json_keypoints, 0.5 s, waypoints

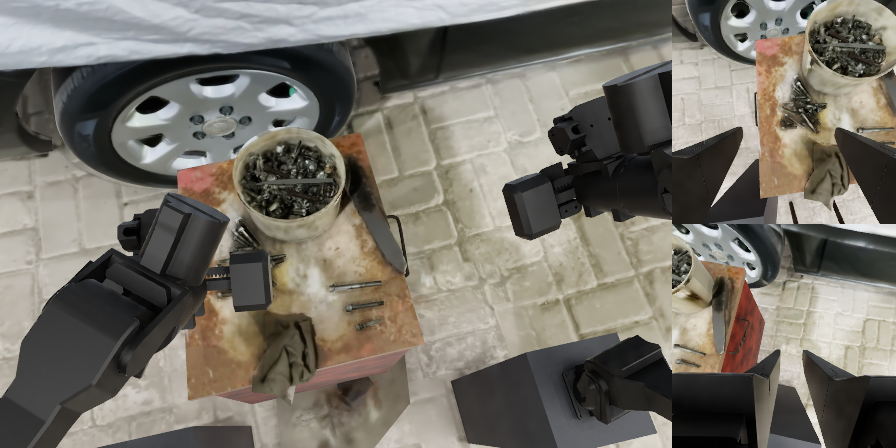R 242 -258 206, 49 9 -87, 18 -98 0, 20. L 231 174 165, 47 -6 -88, -13 -99 0, 85. Camera 32 48 759, 35 -8 -93, -21 -98 0
{"right": {"points": [183.1, -268.7, 310.2, 238.2, -238.4, 206.0, 245.5, -277.8, 206.1]}, "left": {"points": [175.3, 181.2, 270.5, 224.4, 121.7, 164.5, 238.1, 226.3, 164.7]}}

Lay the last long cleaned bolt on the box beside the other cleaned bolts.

{"right": {"points": [183.2, -268.7, 310.1, 238.3, -238.4, 205.9, 245.6, -277.8, 206.0]}, "left": {"points": [180.2, 278.5, 308.4, 230.2, 217.0, 203.8, 247.8, 321.6, 204.5]}}
